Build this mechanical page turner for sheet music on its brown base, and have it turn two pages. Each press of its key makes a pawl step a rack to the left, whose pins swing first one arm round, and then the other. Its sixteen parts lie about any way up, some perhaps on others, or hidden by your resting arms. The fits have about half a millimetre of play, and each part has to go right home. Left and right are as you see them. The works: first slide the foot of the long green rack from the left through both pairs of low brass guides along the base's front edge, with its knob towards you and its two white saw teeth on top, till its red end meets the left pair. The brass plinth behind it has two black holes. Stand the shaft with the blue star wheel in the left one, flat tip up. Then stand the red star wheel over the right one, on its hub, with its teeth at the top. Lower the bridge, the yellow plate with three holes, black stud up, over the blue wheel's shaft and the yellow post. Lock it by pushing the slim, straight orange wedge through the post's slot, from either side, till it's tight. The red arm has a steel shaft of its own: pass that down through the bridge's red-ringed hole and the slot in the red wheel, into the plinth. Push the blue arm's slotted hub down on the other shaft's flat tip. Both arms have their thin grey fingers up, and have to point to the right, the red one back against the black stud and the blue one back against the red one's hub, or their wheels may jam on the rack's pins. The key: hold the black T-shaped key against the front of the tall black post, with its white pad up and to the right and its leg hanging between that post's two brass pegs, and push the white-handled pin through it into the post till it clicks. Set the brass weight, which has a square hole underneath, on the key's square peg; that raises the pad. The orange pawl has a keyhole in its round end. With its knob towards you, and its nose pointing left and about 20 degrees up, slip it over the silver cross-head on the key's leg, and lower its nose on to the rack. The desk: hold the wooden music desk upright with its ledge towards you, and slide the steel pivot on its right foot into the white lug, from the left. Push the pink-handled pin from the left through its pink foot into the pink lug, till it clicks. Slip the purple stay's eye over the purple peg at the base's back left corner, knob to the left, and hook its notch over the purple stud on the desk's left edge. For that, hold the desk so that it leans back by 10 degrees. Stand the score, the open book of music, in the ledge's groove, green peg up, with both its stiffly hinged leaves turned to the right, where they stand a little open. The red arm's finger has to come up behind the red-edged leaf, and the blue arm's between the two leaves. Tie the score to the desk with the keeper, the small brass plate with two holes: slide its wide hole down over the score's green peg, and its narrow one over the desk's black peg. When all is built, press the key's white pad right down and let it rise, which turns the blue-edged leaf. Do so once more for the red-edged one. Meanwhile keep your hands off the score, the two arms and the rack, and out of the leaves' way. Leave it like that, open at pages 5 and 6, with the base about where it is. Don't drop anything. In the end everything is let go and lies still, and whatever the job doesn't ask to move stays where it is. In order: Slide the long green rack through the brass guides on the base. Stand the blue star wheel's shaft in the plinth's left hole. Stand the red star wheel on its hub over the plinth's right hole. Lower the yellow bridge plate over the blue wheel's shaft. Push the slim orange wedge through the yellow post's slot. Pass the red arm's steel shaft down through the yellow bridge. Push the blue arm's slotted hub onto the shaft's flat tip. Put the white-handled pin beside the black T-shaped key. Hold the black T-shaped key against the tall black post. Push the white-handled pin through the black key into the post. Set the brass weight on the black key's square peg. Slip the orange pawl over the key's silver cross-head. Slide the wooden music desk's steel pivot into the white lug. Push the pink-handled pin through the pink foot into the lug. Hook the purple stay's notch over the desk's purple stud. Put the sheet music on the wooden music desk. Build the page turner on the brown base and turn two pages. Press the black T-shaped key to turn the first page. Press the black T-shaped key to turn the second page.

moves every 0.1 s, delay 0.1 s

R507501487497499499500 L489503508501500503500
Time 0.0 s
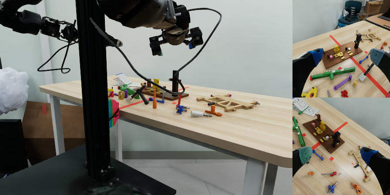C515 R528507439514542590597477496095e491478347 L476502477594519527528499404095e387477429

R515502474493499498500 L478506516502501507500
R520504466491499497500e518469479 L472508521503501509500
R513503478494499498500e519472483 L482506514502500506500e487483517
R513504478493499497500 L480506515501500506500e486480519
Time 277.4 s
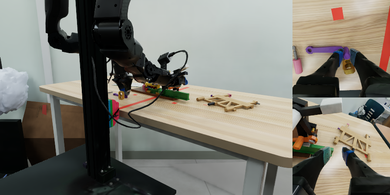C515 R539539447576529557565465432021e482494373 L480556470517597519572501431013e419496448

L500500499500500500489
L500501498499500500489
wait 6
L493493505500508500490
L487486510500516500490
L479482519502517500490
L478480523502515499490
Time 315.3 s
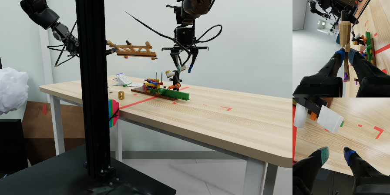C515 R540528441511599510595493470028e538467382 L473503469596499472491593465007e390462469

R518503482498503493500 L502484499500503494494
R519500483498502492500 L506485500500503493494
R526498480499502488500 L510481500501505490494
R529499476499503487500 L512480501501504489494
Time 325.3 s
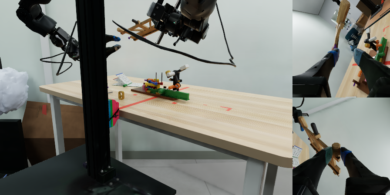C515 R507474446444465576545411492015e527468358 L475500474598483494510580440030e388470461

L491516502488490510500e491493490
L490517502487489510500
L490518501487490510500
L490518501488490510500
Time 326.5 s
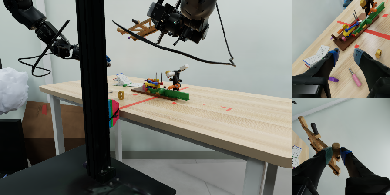C515 R507474446445465576545411492015e527468358 L463523478587533536518546413030e382463456

L490520499487490510500
L490520500487491510500e499503493
L491519500487490510500e499504493
L490518502488489510500
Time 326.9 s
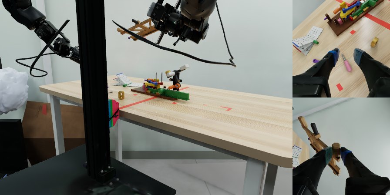C515 R507474446445465576545411492015e527468358 L457533478573555540527531409030e382464455

L492517501488490509500
L493516502489490509500
L494514504489490509500
L495513503488490509500
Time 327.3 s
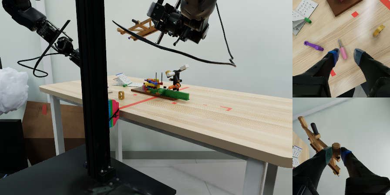C515 R507474446445465576545411492015e527468358 L452541478557572539537519409030e383466454

L496512504489490508500
L497511503490490508500
L498506503494494505500
L499504503494494505500
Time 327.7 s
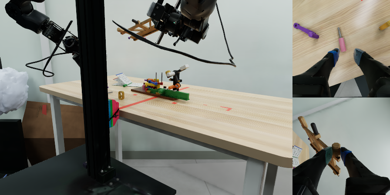C515 R507474446445465576545411492015e527468358 L450545478544583534547511412030e384470454

L497507502492493507500
L500505504494493505500
L499505503493493505500
L497506502491492507500
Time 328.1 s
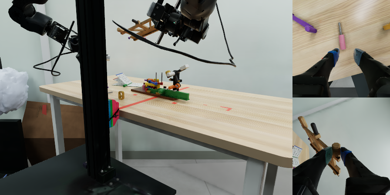C515 R507474446445465576545411492015e527468358 L449548478533590528554506416030e387473454

L498504503493493506500
L499503504493492506500
L498505502490491509500
L501503503494494505500
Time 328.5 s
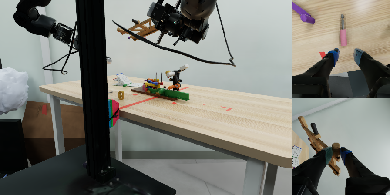C515 R507474446445465576545411492015e527468358 L448550478522595520562503422030e389475455

L502500504
hold
hold
hold
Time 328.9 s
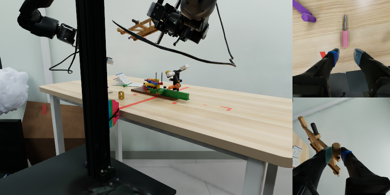C515 R507474446445465576545411492015e527468358 L448550479519596519565502424030e391477456

L499506501
L500511503499500501500
L502512503
L502506503
L502505502
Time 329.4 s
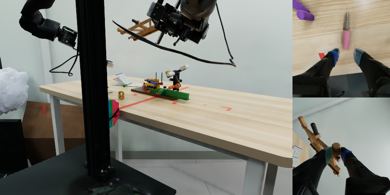C515 R507474446445465576545411492015e527468358 L448554480518597517566501425030e392479456

L503506502
L503507502
L503507502
L503507503
